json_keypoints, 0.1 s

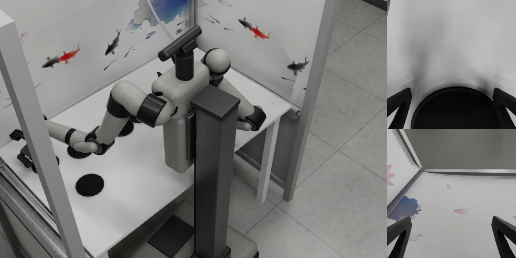R 253 -163 361, 36 35 86, 10 -94 33, 89. L 577 316 18, 30 6 -95, 18 -98 -1, 89. Base. Camera -751 969 1573, 42 -55 -72, -79 -61 0
{"right": {"points": [209.2, -204.5, 257.2, 247.5, -111.7, 342.7, 258.1, -214.1, 379.2]}, "left": {"points": [540.9, 308.2, 132.4, 586.7, 261.8, 17.8, 567.0, 369.3, 18.5]}, "base": [0.0, 0.0, 0.000]}

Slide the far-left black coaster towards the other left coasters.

{"right": {"points": [209.3, -204.5, 257.1, 247.6, -111.8, 342.7, 258.1, -214.1, 379.2]}, "left": {"points": [541.3, 308.3, 130.7, 587.3, 261.9, 16.1, 567.6, 369.3, 16.8]}, "base": [-0.1, 0.0, 0.000]}
